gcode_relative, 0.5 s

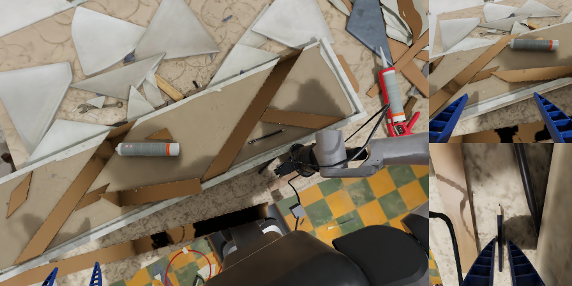R 154 -324 17, -7 1 -100, 99 -10 -7, 17. L 243 416 275, 76 -30 -58, -38 -93 -1, 102. Camera 313 -40 795, 9 -5 -100, -49 -87 0

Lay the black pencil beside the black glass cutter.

T1 G91 G1 X11.6 Y5.5 Z80.7 A2.8 B-0.5 C-0.8 S16.3
